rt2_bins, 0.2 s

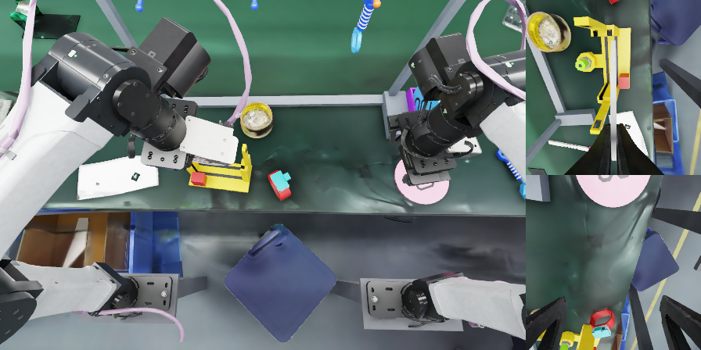R 255 -245 189, 0 1 -100, -98 -18 0, 75. L 252 142 240, 13 -6 -99, -98 14 -14, 4. Camera 55 3 715, 30 2 -95, 2 -100 -2

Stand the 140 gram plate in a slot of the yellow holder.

0 128 128 128 128 128 128 40 132 128 121 129 132 130 255
